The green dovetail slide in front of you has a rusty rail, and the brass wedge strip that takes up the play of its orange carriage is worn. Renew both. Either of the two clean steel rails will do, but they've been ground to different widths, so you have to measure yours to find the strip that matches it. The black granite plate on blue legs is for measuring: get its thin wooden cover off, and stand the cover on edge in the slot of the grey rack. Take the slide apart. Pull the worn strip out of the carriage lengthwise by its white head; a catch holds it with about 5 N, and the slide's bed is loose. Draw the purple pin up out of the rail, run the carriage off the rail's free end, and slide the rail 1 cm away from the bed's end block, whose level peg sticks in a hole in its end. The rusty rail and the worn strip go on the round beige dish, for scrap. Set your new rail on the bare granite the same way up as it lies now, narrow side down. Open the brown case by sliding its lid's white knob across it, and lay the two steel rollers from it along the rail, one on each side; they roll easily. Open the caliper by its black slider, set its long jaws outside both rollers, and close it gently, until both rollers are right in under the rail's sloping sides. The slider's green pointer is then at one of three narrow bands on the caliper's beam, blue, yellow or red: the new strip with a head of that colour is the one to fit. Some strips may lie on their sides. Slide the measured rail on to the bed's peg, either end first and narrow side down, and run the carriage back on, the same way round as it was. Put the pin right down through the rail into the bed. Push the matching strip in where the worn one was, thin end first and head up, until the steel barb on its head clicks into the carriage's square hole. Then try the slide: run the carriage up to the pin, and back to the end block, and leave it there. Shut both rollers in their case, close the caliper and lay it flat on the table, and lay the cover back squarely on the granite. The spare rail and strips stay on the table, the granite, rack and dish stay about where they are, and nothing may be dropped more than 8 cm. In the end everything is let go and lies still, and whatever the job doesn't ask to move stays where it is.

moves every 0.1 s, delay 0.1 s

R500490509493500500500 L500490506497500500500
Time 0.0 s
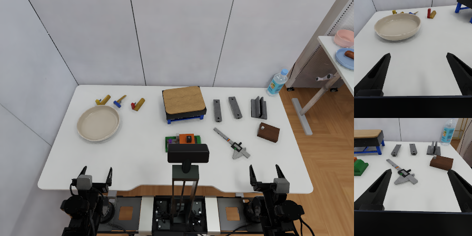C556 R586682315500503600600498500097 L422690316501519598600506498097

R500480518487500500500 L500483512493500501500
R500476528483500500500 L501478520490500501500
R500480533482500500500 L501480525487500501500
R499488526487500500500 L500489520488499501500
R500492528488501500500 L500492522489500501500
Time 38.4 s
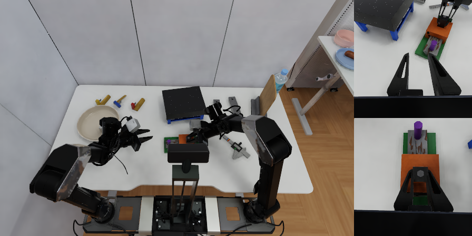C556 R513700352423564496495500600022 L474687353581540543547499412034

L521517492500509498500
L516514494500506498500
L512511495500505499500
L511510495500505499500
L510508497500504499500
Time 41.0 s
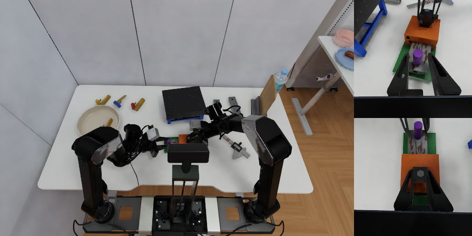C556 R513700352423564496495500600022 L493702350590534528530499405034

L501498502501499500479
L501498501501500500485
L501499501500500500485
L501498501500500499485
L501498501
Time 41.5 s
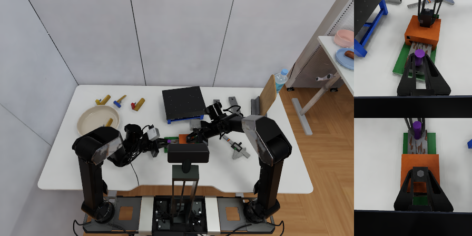C556 R513700352423564496495500600022 L493702351589535528530499405016

hold
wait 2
L500488500
L500477500
L496466500501501502490
L492461499502502505490
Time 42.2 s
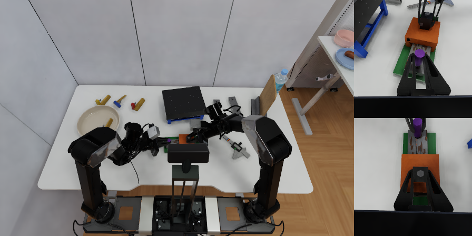C556 R513700352423564496495500600022 L493699351589537527530498405016

L485465497503503510490
L480470495503504514490
L478476494502504516490
L477479494501504517490
L477485493501504517490
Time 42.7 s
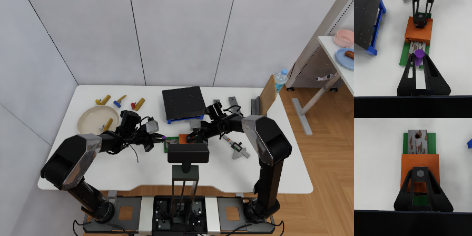C556 R513700352423564496495500600022 L486688348580556521522505403016

L477491493500504517490
L476497492499504517490
L476499492499504517490
L476502491499505518490
L477504491499505518490
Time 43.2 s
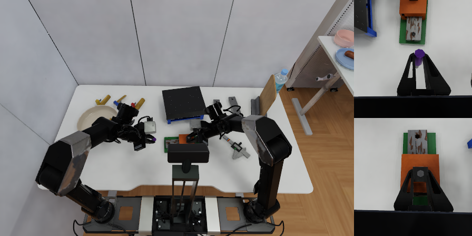C556 R513700352423564496495500600022 L476686344561578515511511401016

L477507491499505518490
L477509490498505518490
L478510490498505518490
L478511490498506518490
L479513490498506518490
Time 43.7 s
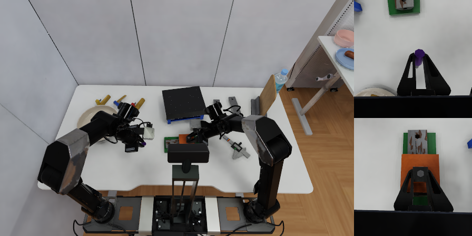C556 R513700352423564496495500600022 L465689341538592512500513401016

L479515490498505518490
L480516489498506518490
L480517489497506519490
L481520488496506519490
L482521489497506519490
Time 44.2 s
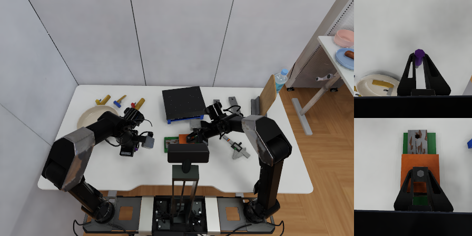C556 R513700352423564496495500600022 L455695338510599511488512401016

L482522490497506520490
L483522491497505519490
L490516493497503512490
L491515492497503510490
L489514494499503511490
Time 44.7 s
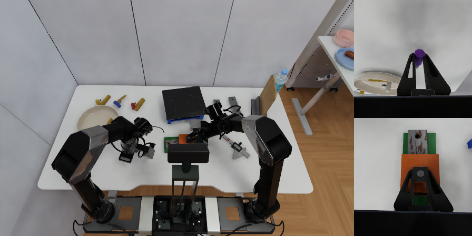C556 R513700352423564496495500600022 L448704335481598509477505403016

L488514493498503512490
L492511494497502509490
L495509495498501505490
L496509496498501503490
L495509496498500503490
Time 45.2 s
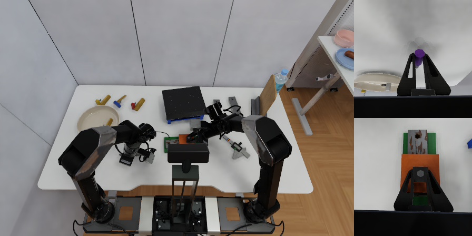C556 R513700352423564496495500600022 L445709334470595510473501404016

L495509497499500503490
L495509496499500503490
L496508496498500503490
L496505496498500502514
L497503497499500502513
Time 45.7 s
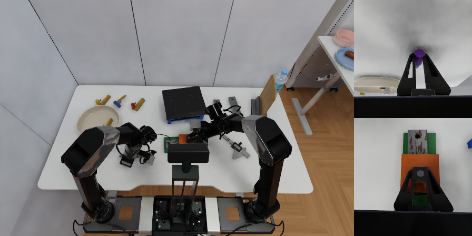C556 R513700352423564496495500600022 L445712334468594509473501404016

L497501497499500501510
L497501497
L496501497
L496501497
L498500498
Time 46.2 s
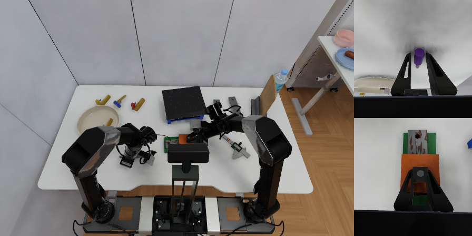C556 R513700352423564496495500600022 L445712334468594509473500404027

L499500498
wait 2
R489498499 L500489500
R478496499501500501490 L500478500
R468497498 L502473505500498495523
R464497497 L502473507500496489523
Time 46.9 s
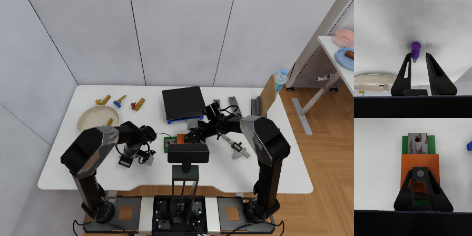C556 R509700352424565498497500600022 L444708333467594507473498404031

R462496496 L501479510500494485522
R461496496501498502490 L501484511501493483511
R460496495501497502490 L501487511500492482508
R461495495500497502490 L500487510500492483500
R460495495 L500486511500492483500
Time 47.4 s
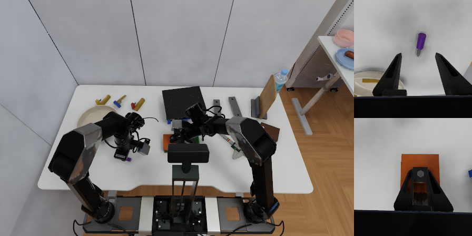C556 R492700352424565498497499600022 L445701336491600502482500402060

R460495496 L500487510500492483500
R462495495 L499488510500492484500
R467495496 L499489509500493487500
R476495496 L499491507500495490500
R480496497 L499492506500496491500
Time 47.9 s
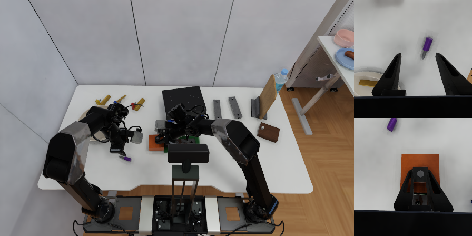C556 R478700351424565498496499600022 L446696340516599501493502400060

R483496498 L499492506499496491500
R483493499501499503490 L499493506500496492500
R486493498501499503490 L499495505500496493500
R490492497501498503490 L500497503500498496500
R491493498501498503490 L500496503500498495500
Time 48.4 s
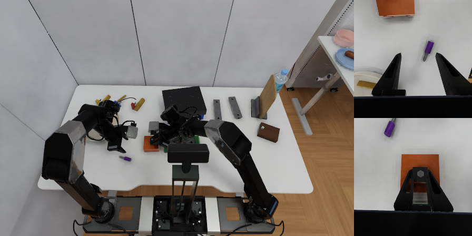C556 R471703351425566498497500600022 L446693342531595501499501400060

R492495499501499503490 L501494505500497493500
R491497498 L499494506499496492500
R492499498 L500494506499497492500
R494497497 L499497504499498495500
R496497497500498501522 L499499502
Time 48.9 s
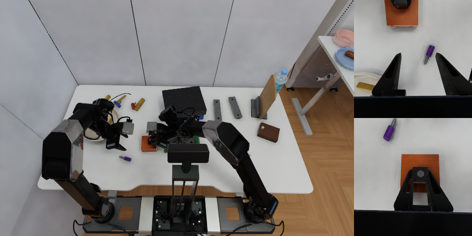C556 R469703351423564498496499600022 L446691343541591502504500400060

R497497497499499501522
R497496497499499501518
R497495497
R498495497
R498496498
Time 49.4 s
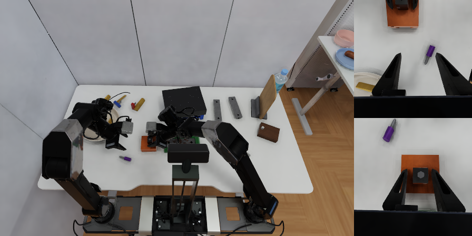C556 R468703351423564498496499600042 L446691344542591502504500400060

R499497499
R499498499
hold
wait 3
R505487502 L507499501
R510475503 L514498502500500499500
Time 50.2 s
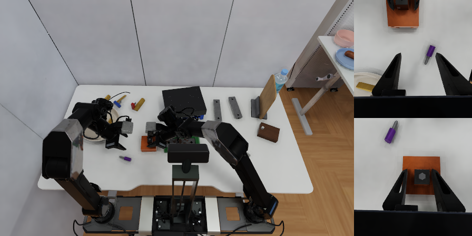C556 R468703350423564497495500600042 L446691344542591502504500400060

R519468510501505501505 L517498502501501498500
R526470517502511501505 L516498502
R524482515501510500500 L511498501500500499500
R525488515500511500506 L514499502500500498500
R529489518500514500505 L518500503501500497500
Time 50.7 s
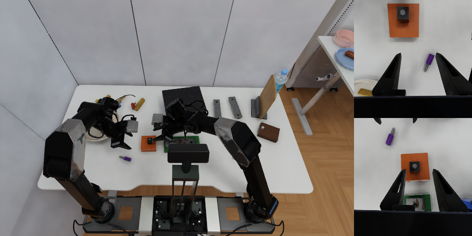C556 R476691354423564504505499600047 L452690344544590501505499400060

R529490518500513500500 L518500502
R531489518501513501500 L519500501500501498500
R534493517501515500500 L520500501
R532496514500514500500 L518501501500501498500
R532496513500513501500 L518503502
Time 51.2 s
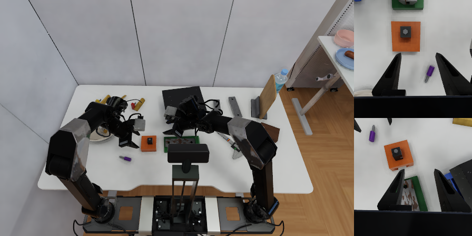C556 R488687360425564520525499597051 L460689345547588502505499400060

R536498514500515500500 L520505501500501498500
R534499513500514499500 L519506500500501498500
R534499512501513500500 L518507500499501498500
R536500512501514501500 L520507500499501498500
R535502511500513500500 L518506500499501498500
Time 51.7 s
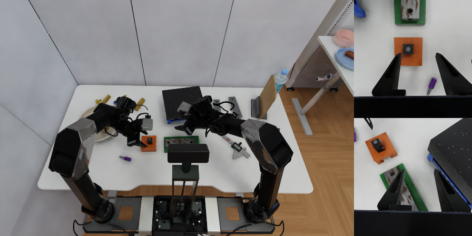C556 R502685366431563535545499589051 L468690347551586503505500400060

R535502510500514500500 L518507500500501498500
R537502511500515500500 L519508501500500498500
R534502510500513500500 L518507500
R535502510501514500500 L518508499499501498500
R538504511501515500500 L520508500
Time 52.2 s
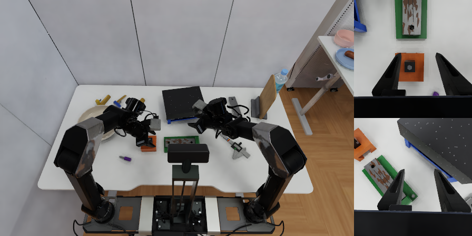C556 R518686370440563550564500577051 L477693348554584503505500400060

R535504509500513500500 L518508500499501498500
R535504510500514500500 L518508500500501498500
R537504512500516500500 L519507501
R533504510500514500500 L516507499500500499500
R533505511500514500500 L517506500500501498500
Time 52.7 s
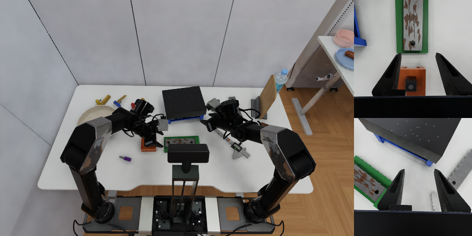C556 R535688376455563563581499559051 L486695349558582503504500400060

R535507513501516500500 L519506502500500498500
R529506512501513500500 L516506501
R528508513500513500500 L516506501500501499500
R532510518500517500500 L518504502501500498500
R525510513499513500500 L514503501
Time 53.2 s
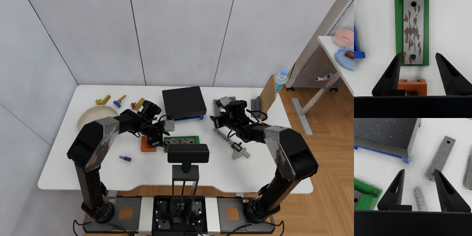C556 R549690381470561573592499538051 L493697350560580502504500400060

R519512517499513500500 L514504500500501499500
R519513525500517500500 L517505502500500498500
R512518529500516500500 L518504502
R503519526500512500500 L514504500
R498516521500509500500 L511503500500500499500
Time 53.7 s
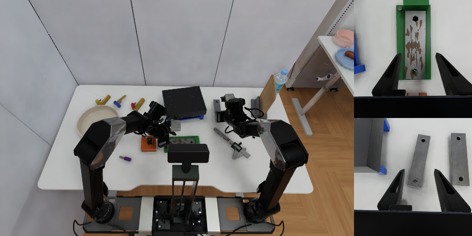C556 R557695390488562578599500516051 L500699351563578502504500400060

R496511515500506500500 L508502500
R497508513500505500500 L507502500
R498507511500505500500 L506501500
R498507510500504500500 L507501500
R498507508500503500500 L506501500500500499500
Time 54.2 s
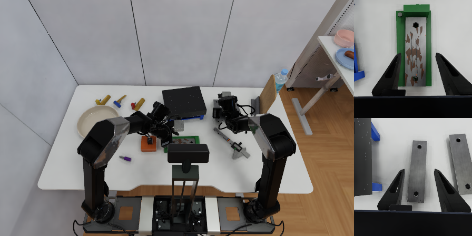C556 R556700398497561579600500503051 L503699351563577502504500400060

R499506507500503500500 L505501500
R500506507500503500500 L505501500
R499505507500503500500 L505501500
R500505506 L505500500
R499503504 L503500500
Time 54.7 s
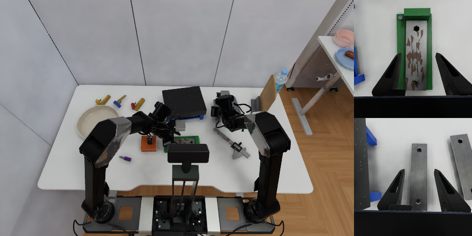C556 R556702402501561579600500499051 L505700351564577502504500400060

R501502501 L502500499
R501501500 L502500499
L502500499
hold
hold
hold
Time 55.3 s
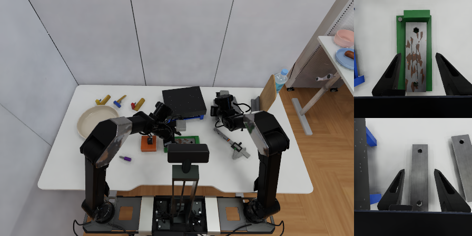C556 R556703402501561579600500498051 L506700351564577502504499400060

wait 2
R502508502500501500500 L500507501500501500500
R503513504 L501512502
R503516504 L500515502
R503514502499501499500 L499515501499501500500
R504508502 L498510500
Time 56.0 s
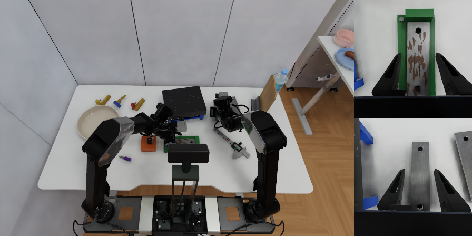C556 R556707403502561579600500498051 L507703352564576503504500400060

R503506501 L498508500
R502506501 L498508500
R502508501 L499509500
R502510501 L499509500
R503509501 L498509500
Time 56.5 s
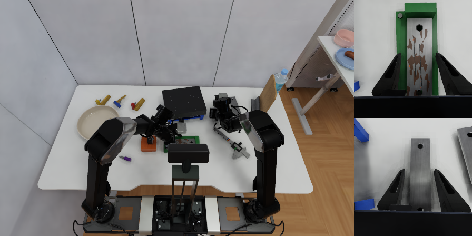C556 R556710404502561579600500497051 L507706352565576502503500400060

R503506500499500500460 L498506500500501501460
R502502500499500500460 L498503499500501501460
R502500500500500500462 L499501500499500500460
R502500500500500500468 L499501500499500500460
R502500500500500500468 L498501500500500500460
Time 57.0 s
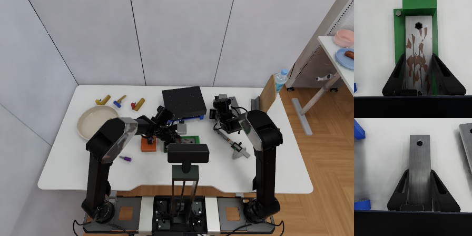C556 R556711404502562579600500497034 L507708352565576502502500400042

R502500500500500500468 L498501500500500500460
hold
hold
hold
hold
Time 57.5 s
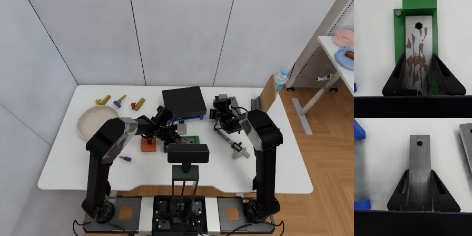C556 R556711404502562579600500497034 L507708352565576502502500400042

hold
hold
hold
hold
R500494501 L492500500
R500488501 L485499500
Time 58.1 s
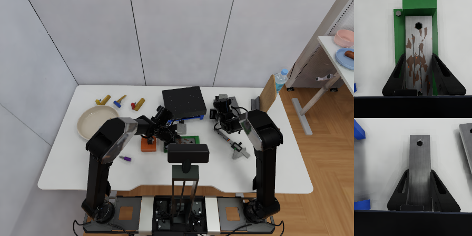C556 R556711404502562579600500497034 L507708352565576501502500400042

R500484500 L482492500
R498480502 L484484500
R494475503503499501490 L491470500
R490469504505498502490 L497458502
R490471506506498502490 L505461505504500496490
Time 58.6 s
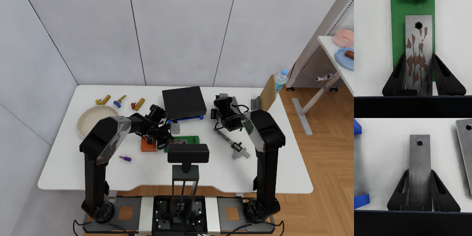C556 R557710402504567575600498497034 L498706350560580498503495400042

R490471507506498502490 L504455508506500494490
R489472506505498502490 L499453506505499495490
R488471505505497502490 L496448506504499495490
R486467507507497502490 L496444508506499494490
R485466506507496502490 L494444508505499495490
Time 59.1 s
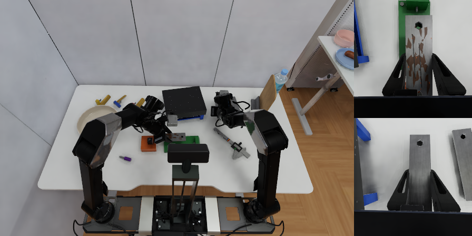C556 R556704402502566575600498498034 L495692352560580499505495400042

R485467506506496502490 L493446507505498495490
R484467505505496502490 L488451509505497495490
R484466506506496502490 L482456510505496495490
R483466506506496502490 L478459510505495495490
R483466505506496503490 L475464511505493495490
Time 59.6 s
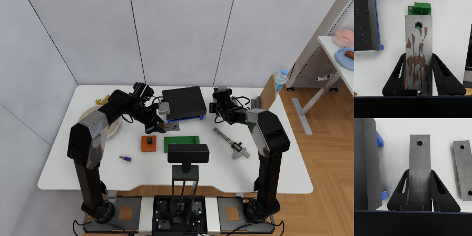C556 R553697403499566575600498503034 L486676355560580503511496401042

R482467505506495503490 L472468511505493496490
R481467505506495502490 L470472511505493496490
R481467505506496502490 L469475512505492496490
R480468504506496502490 L467478512505492496490
R480469504506496502490 L467480512504492497490
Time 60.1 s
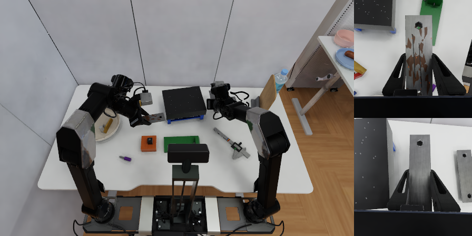C556 R548690403495566575600499508034 L471669360560579512524496403042

R479470504506495502490 L467482512504491497490
R479471505506495503490 L468485512505492497490
R478474504505496503490 L467487512505492498490
R477476504505496502490 L467488512504491498490
R476476504505496502490 L467489513505491497490
